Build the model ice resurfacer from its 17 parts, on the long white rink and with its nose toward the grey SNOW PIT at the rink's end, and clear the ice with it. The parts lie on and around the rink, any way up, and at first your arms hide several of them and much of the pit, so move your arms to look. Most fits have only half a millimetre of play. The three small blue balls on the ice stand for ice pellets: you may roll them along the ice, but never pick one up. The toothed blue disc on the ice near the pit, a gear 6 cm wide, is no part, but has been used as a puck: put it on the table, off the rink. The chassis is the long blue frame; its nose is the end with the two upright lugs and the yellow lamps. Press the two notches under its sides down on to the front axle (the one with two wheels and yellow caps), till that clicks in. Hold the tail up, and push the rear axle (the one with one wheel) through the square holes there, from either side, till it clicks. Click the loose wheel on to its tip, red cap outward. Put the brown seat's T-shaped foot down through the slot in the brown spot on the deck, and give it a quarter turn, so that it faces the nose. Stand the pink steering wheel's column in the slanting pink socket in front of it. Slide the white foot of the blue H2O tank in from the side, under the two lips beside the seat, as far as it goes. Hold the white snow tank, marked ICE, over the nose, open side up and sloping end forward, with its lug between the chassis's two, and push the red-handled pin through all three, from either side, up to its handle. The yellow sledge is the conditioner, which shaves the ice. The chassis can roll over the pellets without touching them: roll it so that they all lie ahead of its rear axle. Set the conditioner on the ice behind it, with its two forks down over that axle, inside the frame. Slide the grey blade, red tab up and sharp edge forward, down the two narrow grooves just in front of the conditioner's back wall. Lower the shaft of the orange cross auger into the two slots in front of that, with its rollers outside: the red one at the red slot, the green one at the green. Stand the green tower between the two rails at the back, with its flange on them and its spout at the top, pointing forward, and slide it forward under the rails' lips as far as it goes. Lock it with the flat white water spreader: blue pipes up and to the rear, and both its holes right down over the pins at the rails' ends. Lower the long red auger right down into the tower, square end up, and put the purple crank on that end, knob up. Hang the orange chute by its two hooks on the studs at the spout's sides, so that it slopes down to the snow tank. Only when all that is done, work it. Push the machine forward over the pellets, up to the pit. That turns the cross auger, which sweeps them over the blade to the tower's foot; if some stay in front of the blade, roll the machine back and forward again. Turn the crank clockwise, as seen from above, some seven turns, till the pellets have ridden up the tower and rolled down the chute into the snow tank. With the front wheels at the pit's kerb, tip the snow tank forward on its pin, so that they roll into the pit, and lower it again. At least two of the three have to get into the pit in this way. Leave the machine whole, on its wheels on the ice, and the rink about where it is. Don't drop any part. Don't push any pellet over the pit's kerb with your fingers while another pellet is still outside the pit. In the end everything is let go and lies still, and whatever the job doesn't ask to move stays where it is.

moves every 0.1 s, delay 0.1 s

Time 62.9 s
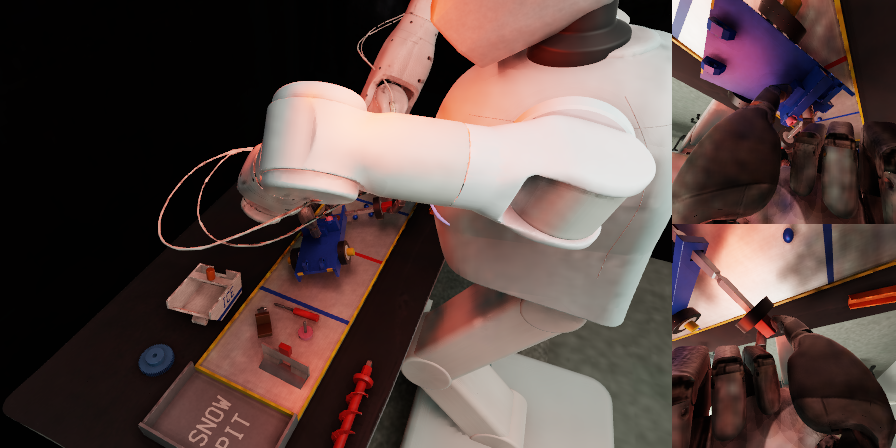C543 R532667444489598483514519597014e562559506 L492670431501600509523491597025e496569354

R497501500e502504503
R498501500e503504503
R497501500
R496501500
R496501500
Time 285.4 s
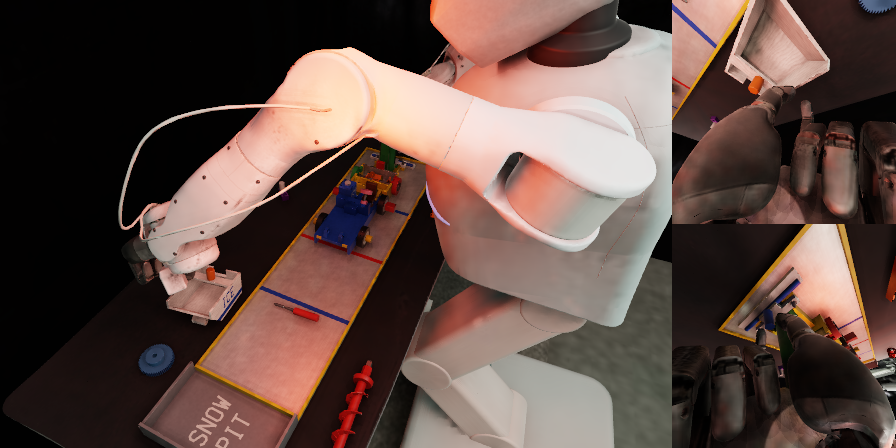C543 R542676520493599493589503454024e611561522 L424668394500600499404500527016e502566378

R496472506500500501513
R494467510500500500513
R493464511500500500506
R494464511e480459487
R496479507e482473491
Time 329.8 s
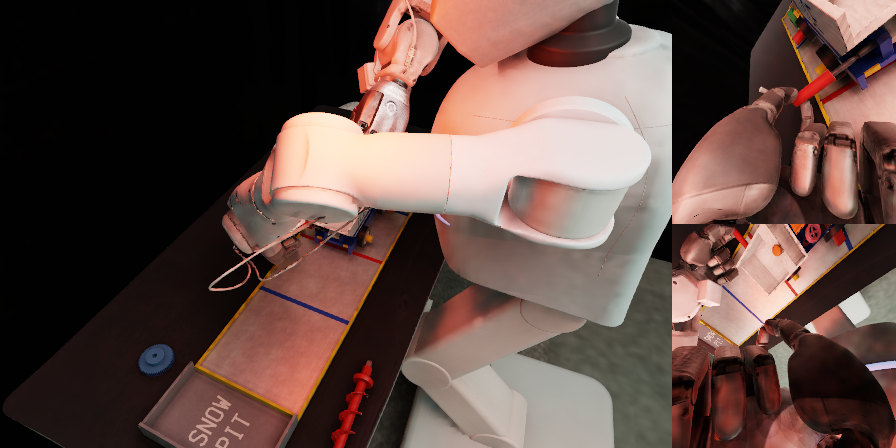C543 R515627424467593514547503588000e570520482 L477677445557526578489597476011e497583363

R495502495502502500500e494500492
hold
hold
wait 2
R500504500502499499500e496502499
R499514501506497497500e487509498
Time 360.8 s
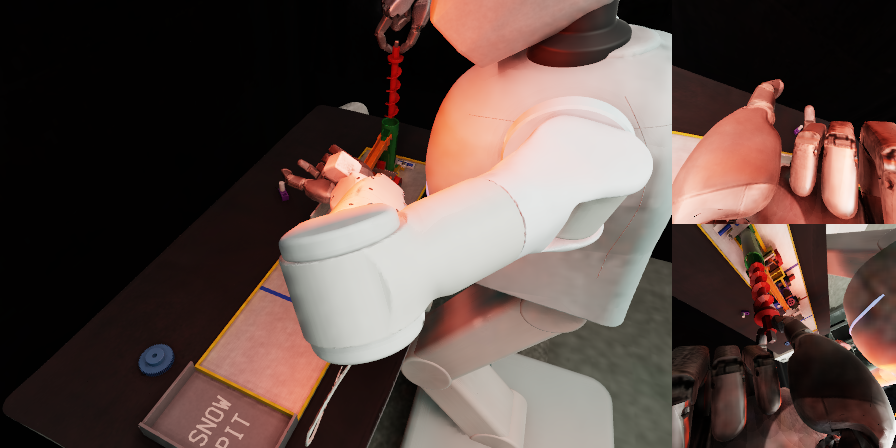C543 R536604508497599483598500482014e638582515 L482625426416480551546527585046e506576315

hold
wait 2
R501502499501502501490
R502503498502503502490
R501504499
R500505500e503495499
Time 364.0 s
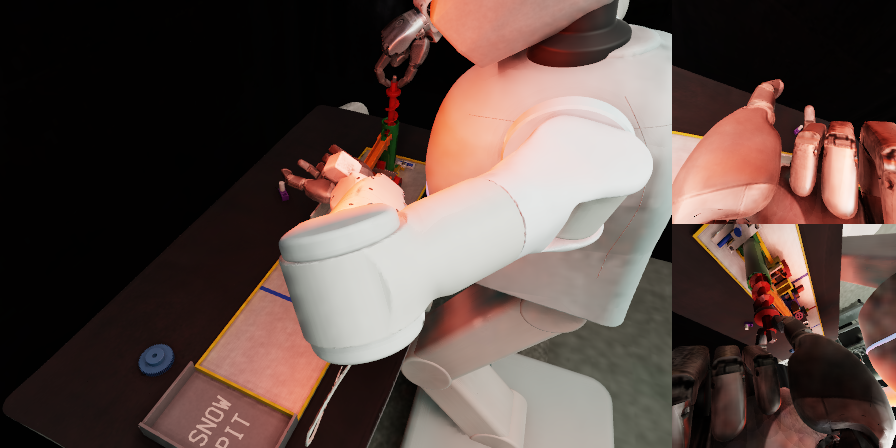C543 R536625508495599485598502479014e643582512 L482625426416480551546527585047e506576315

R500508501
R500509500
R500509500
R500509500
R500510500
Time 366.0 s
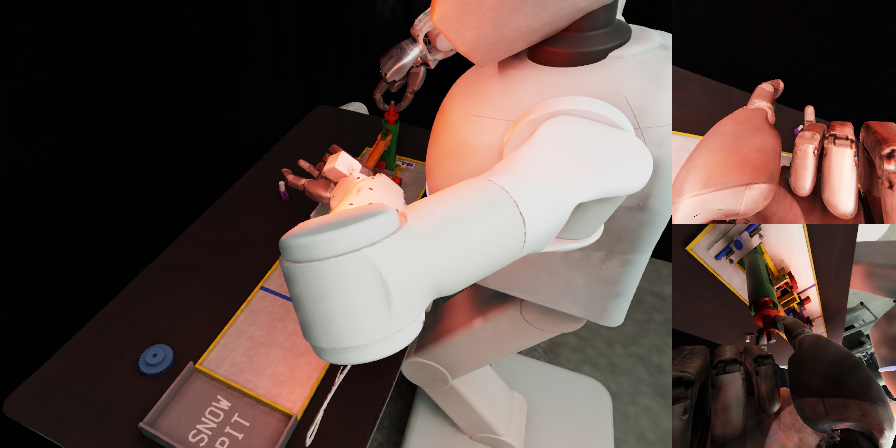C543 R536642508494599485598502479014e641579514 L482625426416480551546527585047e506576315

R500504501
R500503500
R500503500
R500503500
R500504500
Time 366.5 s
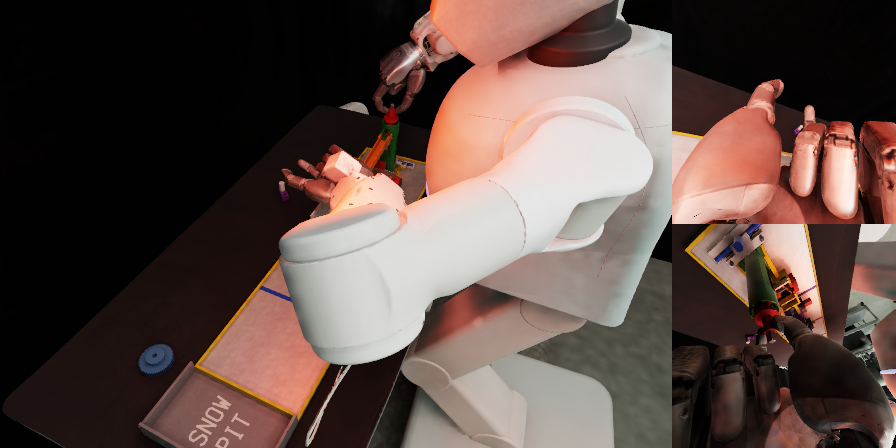C543 R536644508494599485598502479014e641579514 L482625426416480551546527585047e506576315

R500504500
R500504500
R500502501
R500502501
R500504500
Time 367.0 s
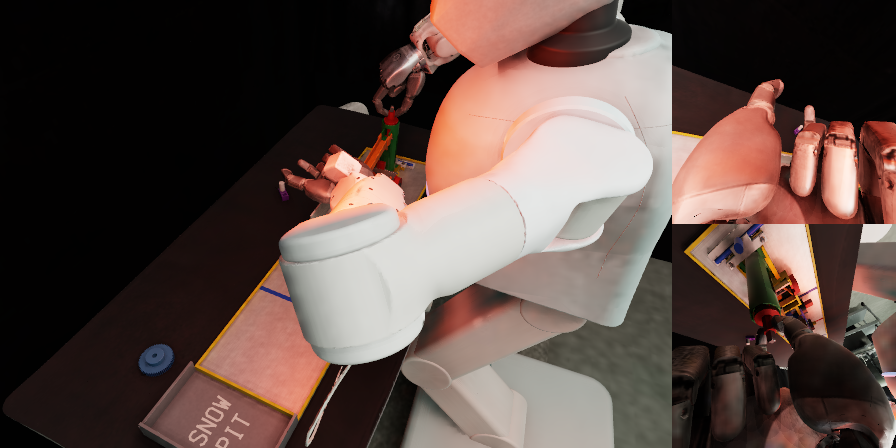C543 R536645509494599485598502479014e640578514 L482625426416480551546527585047e506576315

R500504500
R500503500
R500502500
R500502500
R500502500
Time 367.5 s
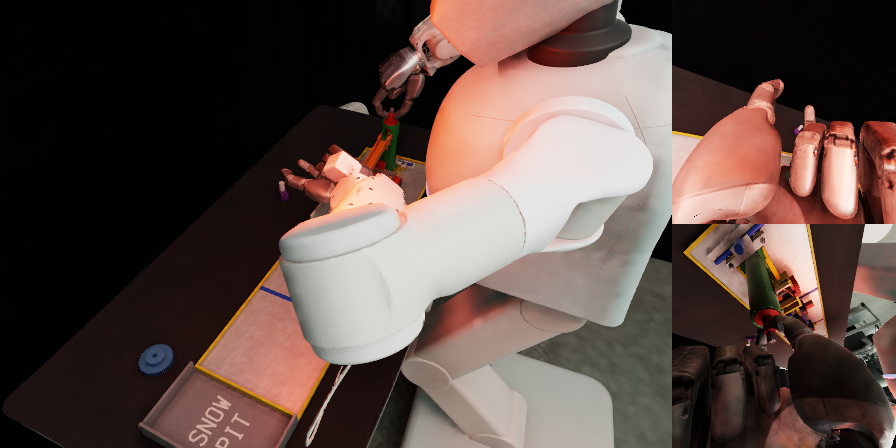C543 R536646509494599485598502479014e640578515 L482625426416480551546527585047e506576315

hold
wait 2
R500500500500500500517
R500500500500500500517
R500500500500500500513
hold
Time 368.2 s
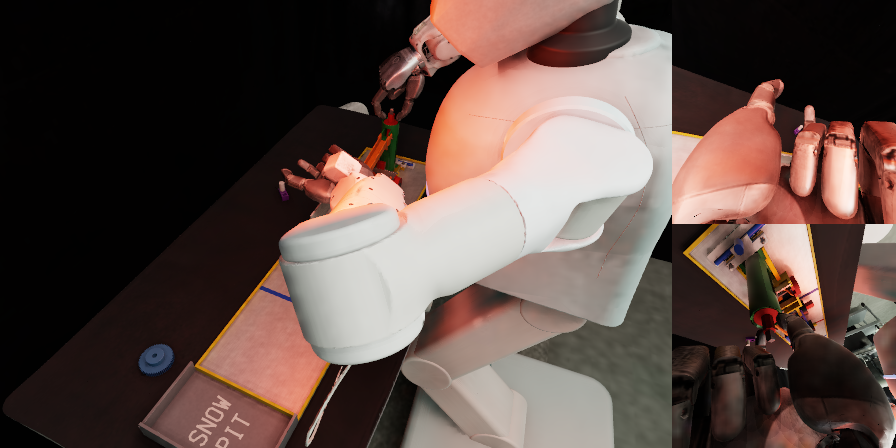C543 R536647509494599485598502479026e640578515 L482625426416480551546527585047e506576315

hold
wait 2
R501492501
R501483503
R501480503
R501480503
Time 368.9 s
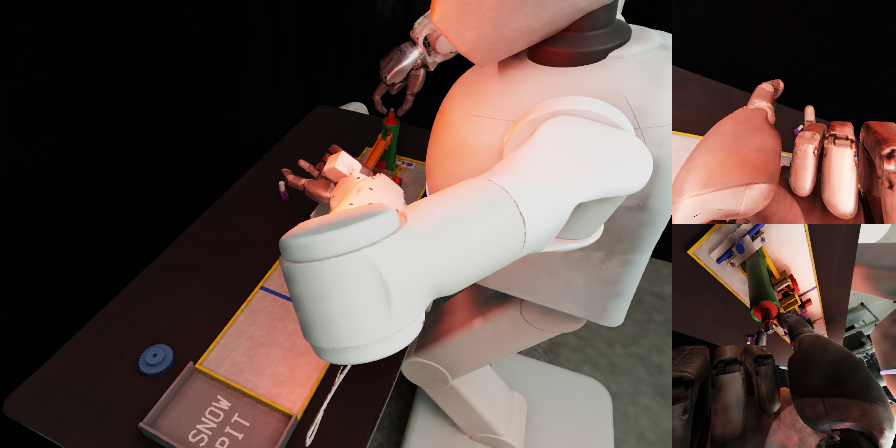C543 R537641509495599485598502479027e640578515 L482625426416480551546527585047e506576315

R489473506
R476467509
R472465510
R472465509
R472465509
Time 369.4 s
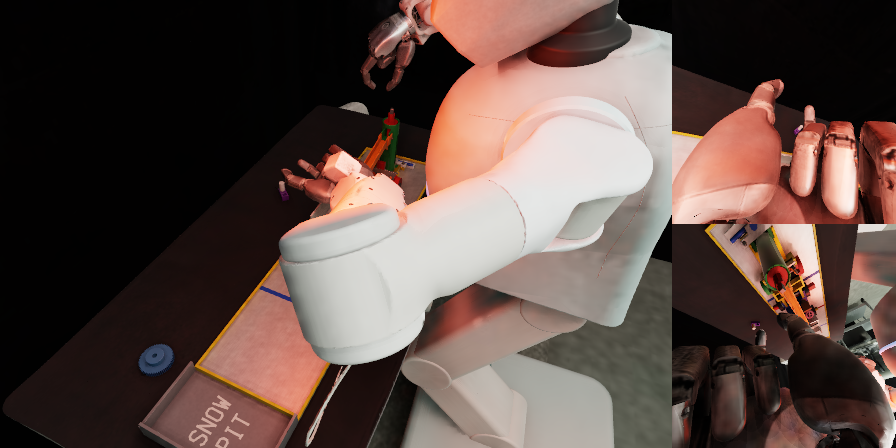C543 R527626514495599485598502479027e634575517 L482625426416480551546527585047e506576315

R472465509
R473465509
R472465509
R472465509
R472465508
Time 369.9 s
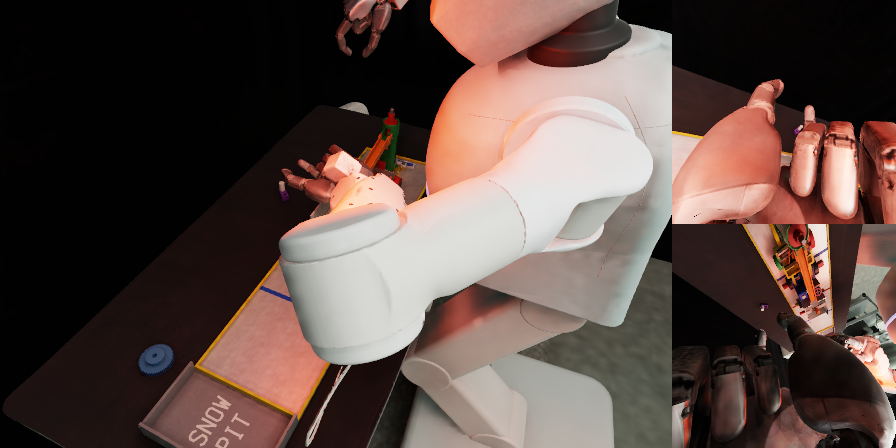C543 R511606520494599485598502479027e619566521 L482625426416480551546527585047e506576315

R484481504
R496495500
hold
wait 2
R497504501501500499500e496499500
R486514506505499498500e484496501
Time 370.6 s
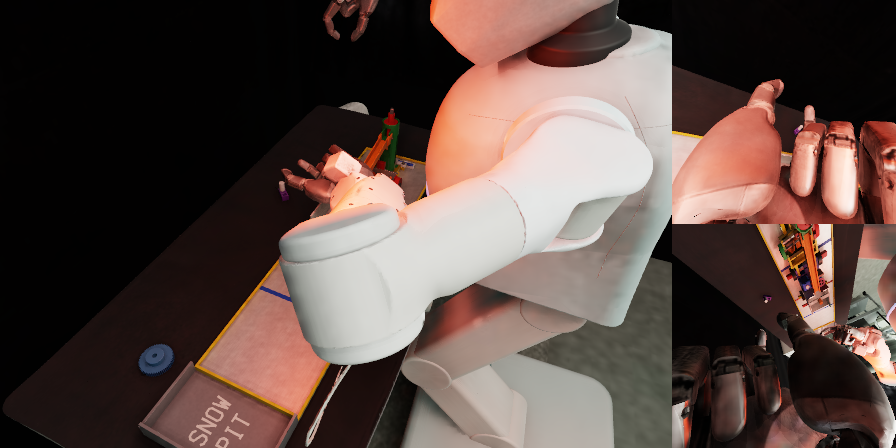C543 R506601521495599485598502479027e609561522 L482625426416480551546527585047e506576315

R471527509510496498500e467495500
R459541506513493497500e452498499
R451556499515490497500e441505495
R447570486514486497500e434516490
R448582470512482497500e431529483
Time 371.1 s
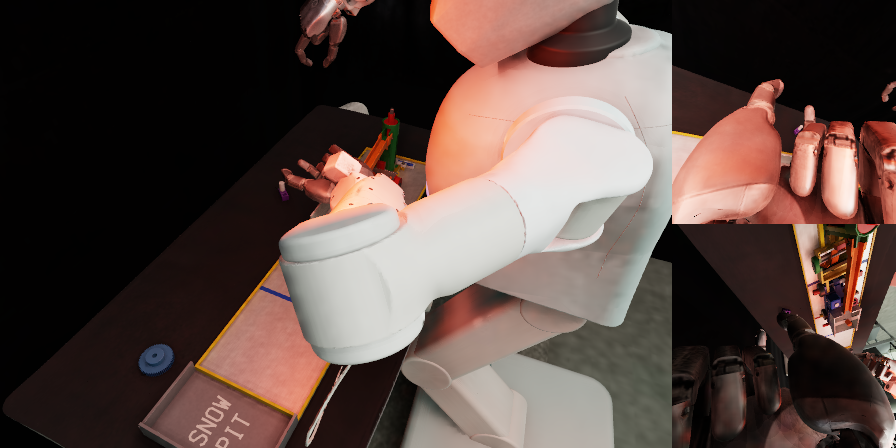C543 R487622523499600507600501492027e590563519 L482625426416480551546527585047e506576315

R453590453509480498500e435540476
R462592440505479499500e443547470
R475587434502481500500e456549467
R487575434500483500500e468545468
R495556445499487500500e480536474
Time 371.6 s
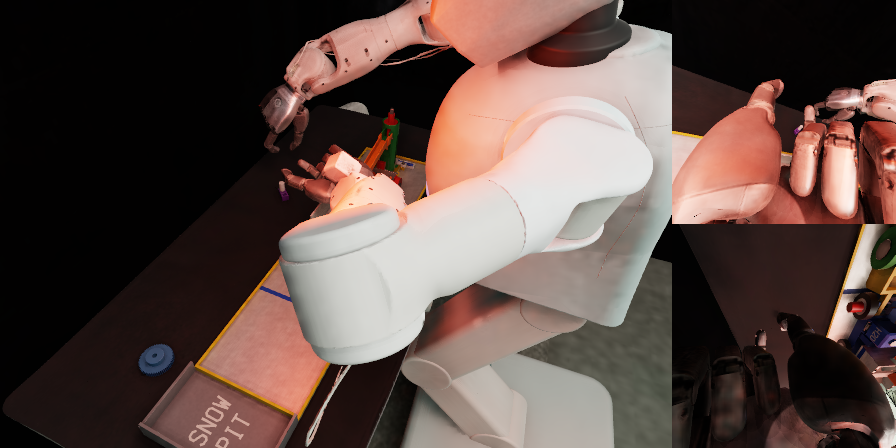C543 R467672493495598518595499530027e560584506 L482625426416480551546527585047e506576315

R499533465499493500500e489522483
R500512487e496508494
R499502498
hold
hold
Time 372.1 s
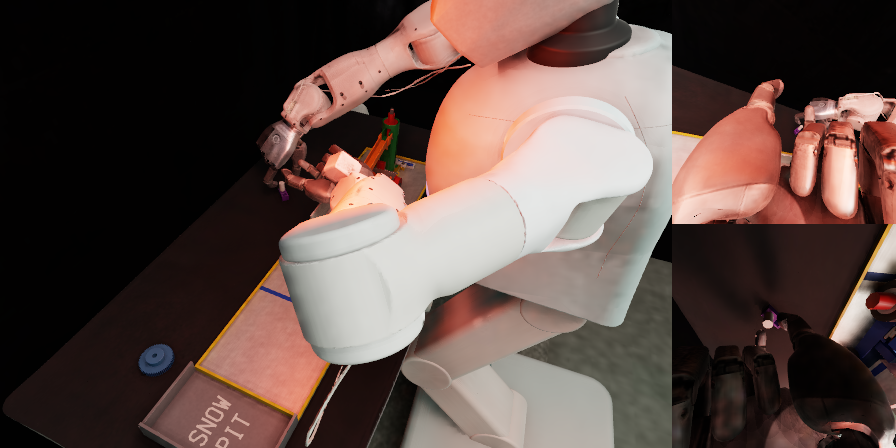C543 R466680484494598517594500535027e555593499 L482625426416480551546527585047e506576315

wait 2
R500506501
R499511502
R500514501
R500510500
R500510500
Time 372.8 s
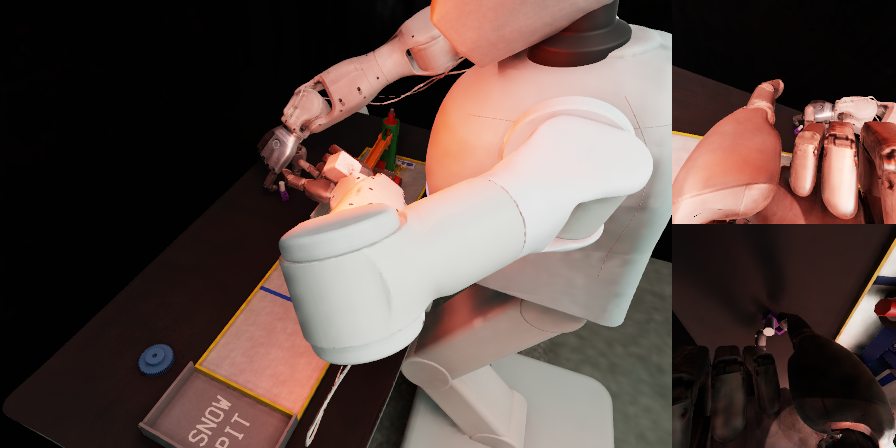C543 R466685485494598517594500535027e555595497 L482625426416480551546527585047e506576315

R499513501500501501500
R500509500500501501494
R500503500500500500494
R500501500500500500493
R500501500
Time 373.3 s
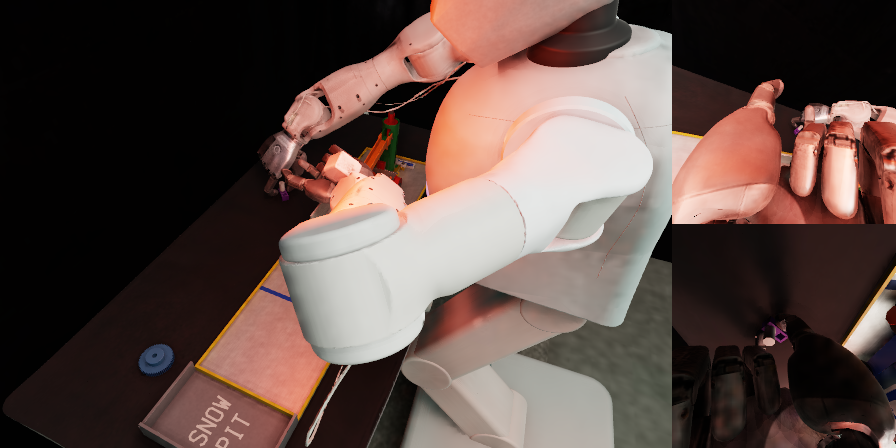C543 R466688485493598517594501535020e554598495 L482625426416480551546527585047e506576315

R500501500500500500481
R500501500500500500483
R500500500500500500487
R500500500500500500487
R500500500500500500487
R500485500
R500470501
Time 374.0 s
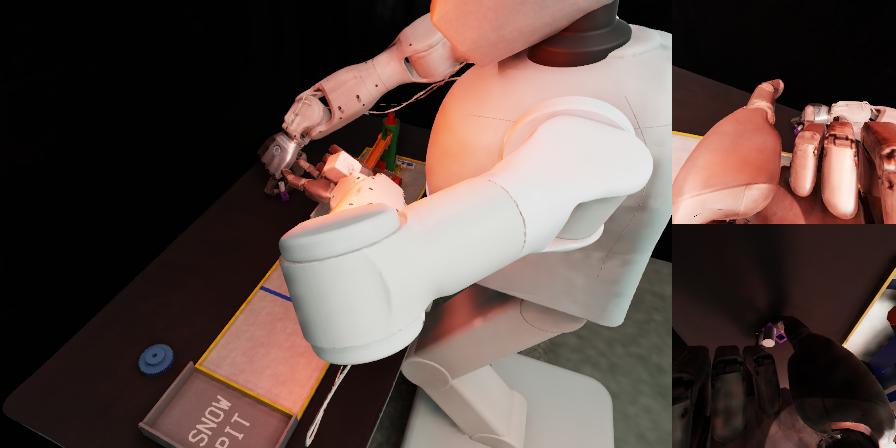C543 R466687485493598517594501535015e555597497 L482625426416480551546527585047e506576315

R511464508
R523465512
R526465516e526468529
R526465515e527469525
R525464515
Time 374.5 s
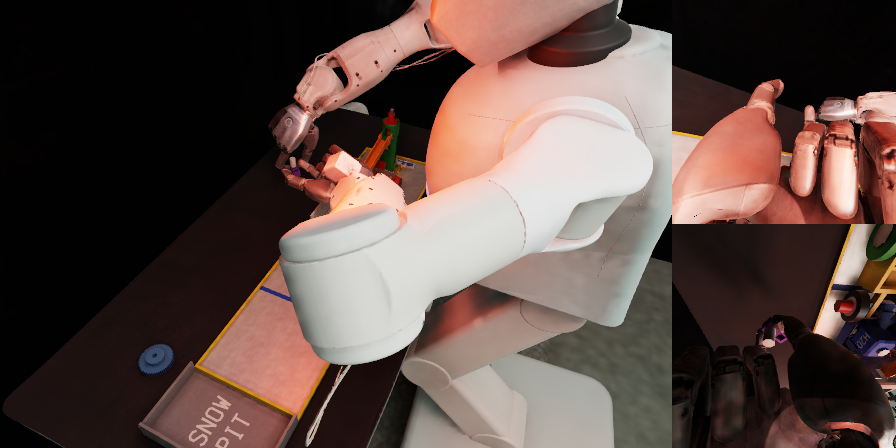C543 R475669489493598516594501535015e565583510 L482625426416480551546527585047e506576315

R526465515
R526465515
R526465515
R526465514
R526465514
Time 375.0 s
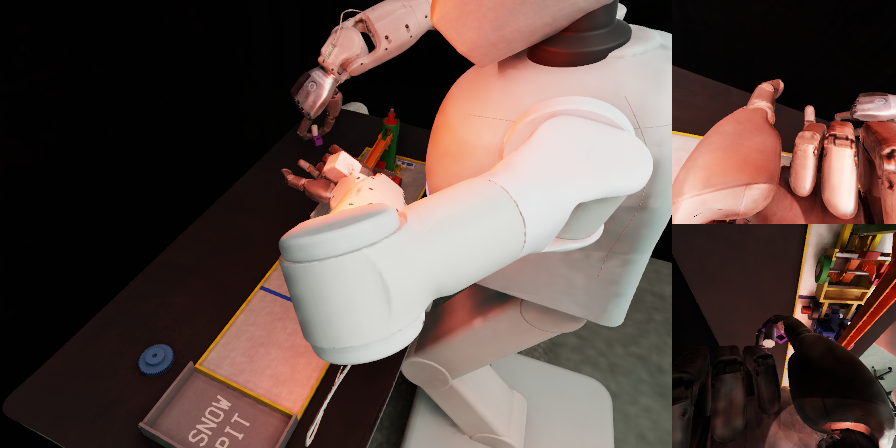C543 R489650496493598517594501535015e582572519 L482625426416480551546527585047e506576315

R515480508
R503495503
hold
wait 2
R503498505501501500490e504498501
R513494519503504499490e515495503
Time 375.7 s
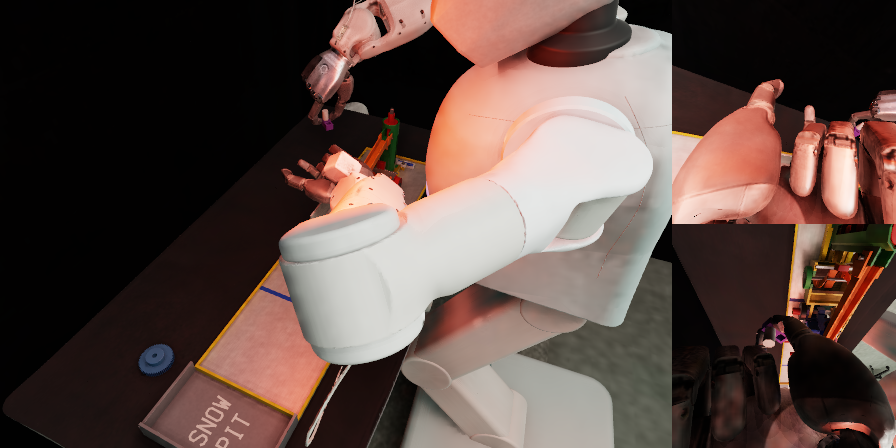C543 R495643499493598517594500534015e594568522 L482625426416480551546527585047e506576315

R527489535506509499490e532492504
R540485544507514499490e546493504
R549484545506517499490e556498501
R554487538503518500490e562506496
R554492525500518501490e563516491
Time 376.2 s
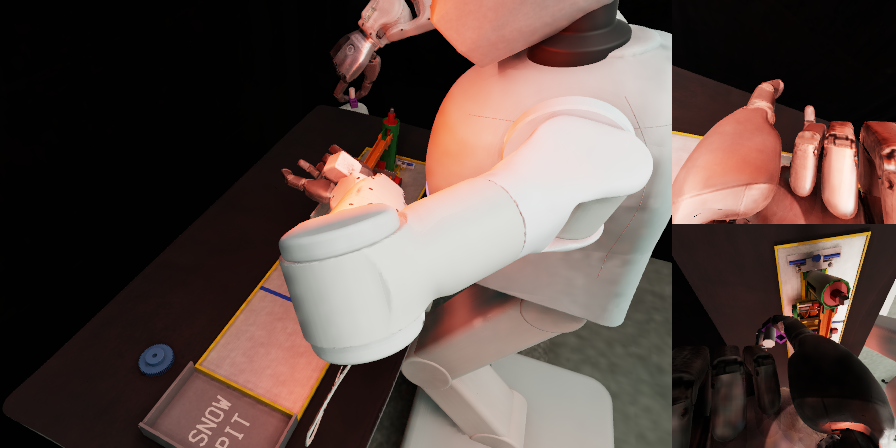C543 R517637520502596528599496509015e614569521 L482625426416480551546527585047e506576315

R549496510498517502490e558526487
R540501497496514503490e550533483
R529503486494511504490e539540482
R516500478493509506490e529542482
R508500481494506505490e518532486
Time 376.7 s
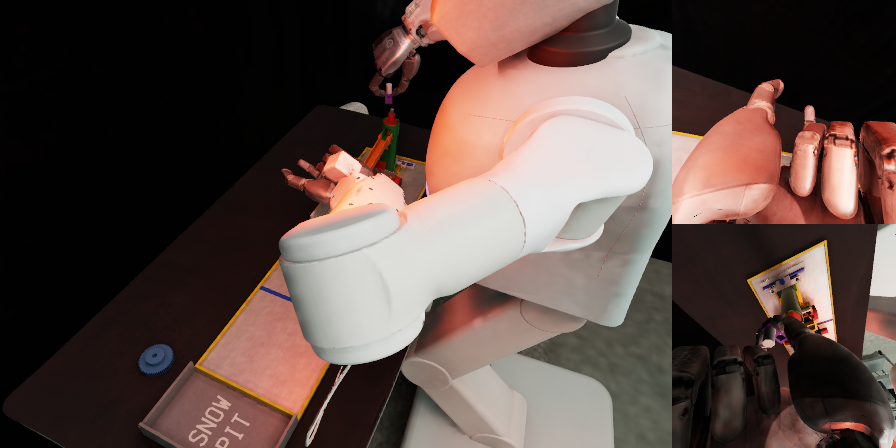C543 R536637517502598520599501486015e638582515 L482625426416480551546527585047e506576315

R503500488496503503490e508518492
R500500496e503507497
hold
hold
hold
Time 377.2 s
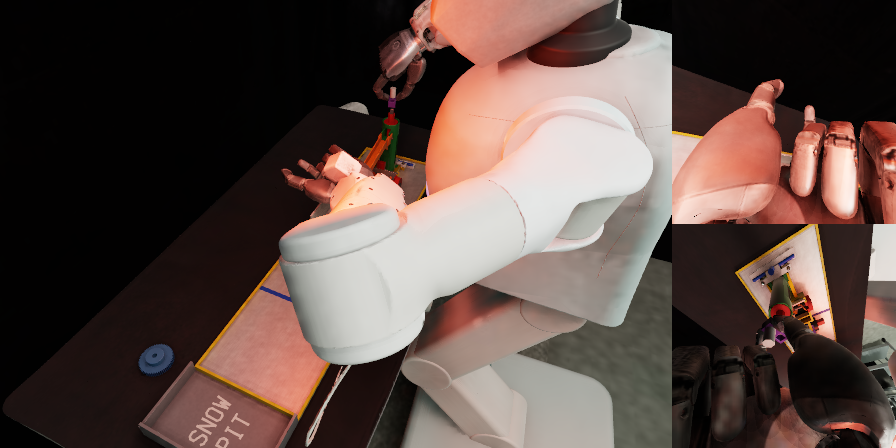C543 R537637514500599516599503483015e642589512 L482625426416480551546527585047e506576315

hold
R501501501500499501490
R501502502499498502490
R501502501
R500503501e501487502
R500504500e500483503
R501505500
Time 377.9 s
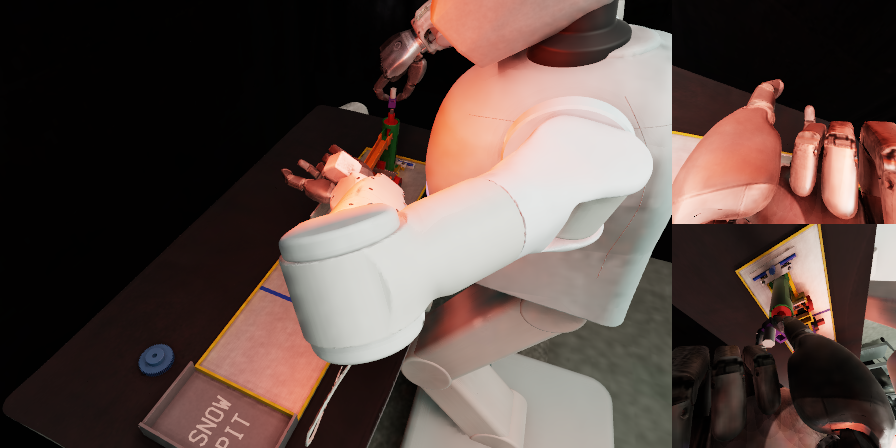C543 R537638515498599515599504484015e642587512 L482625426416480551546527585047e506576315

R500503500
R500503500
R500504500
R500504500e500492501
R500503500e500491502
